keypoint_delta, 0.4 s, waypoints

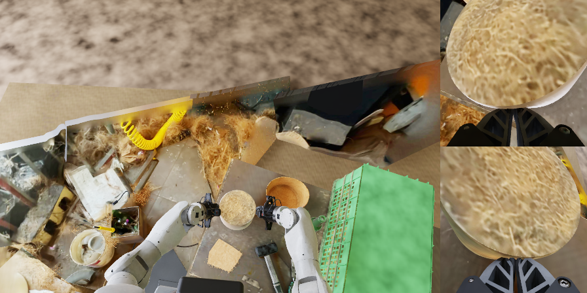R 196 1337 356, -50 80 33, 5 -35 94, 0. L 14 1345 370, 52 80 29, -3 36 -93, 0. Camera 1447, 2 89 46, 100 -2 0

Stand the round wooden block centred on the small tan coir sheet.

R484484504491494500490494500 L521477499513493500513492500
